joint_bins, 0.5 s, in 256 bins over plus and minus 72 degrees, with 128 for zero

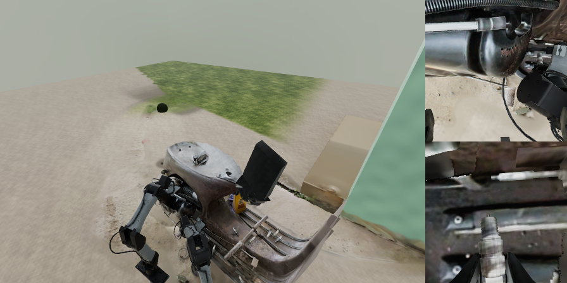R joints 57 129 91 -32 32 59, 341 135 17, 60 -4 -80, -13 -99 -5, 21. L joints 13 76 98 -84 7 12, 272 273 309, 48 -1 -88, -1 -100 1, 98. Camera -298 -414 1273, 71 48 -51, 56 -83 0

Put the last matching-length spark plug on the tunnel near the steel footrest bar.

129 119 128 118 128 130 16 128 128 128 128 128 128 255
